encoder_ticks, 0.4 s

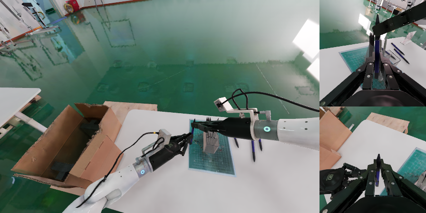R joints 99 -55 -95 54 -36 -45 39, 539 3 203, 31 75 -58, 67 -60 -43, 9. L joints -26 69 17 -76 58 28 2, 502 16 156, 75 -63 -21, -56 -77 30, 10. Camera 215 21 707, 61 26 -75, 25 -96 -12
3177,1419,971,2665,1644,1537,2492,9,1752,2833,2241,1184,2706,2370,2072,10

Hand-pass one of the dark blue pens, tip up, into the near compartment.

3177,1419,972,2665,1644,1537,2491,0,1763,2823,2244,1183,2658,2375,2118,32
